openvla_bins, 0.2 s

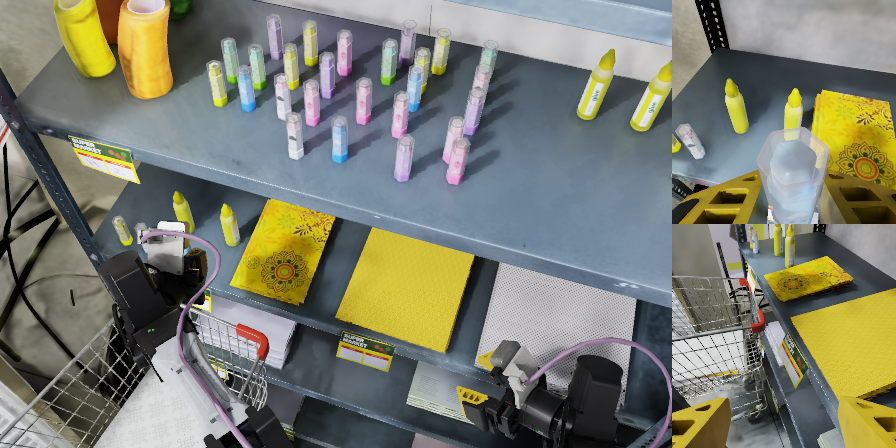R 205 226 980, -73 -29 62, 63 -63 45, 55. L -242 49 1078, 12 -51 85, 99 6 -10, 23. Camera 1124, 0 -57 -82

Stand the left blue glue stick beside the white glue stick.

128 128 128 128 128 128 151 118 130 154 128 123 120 34
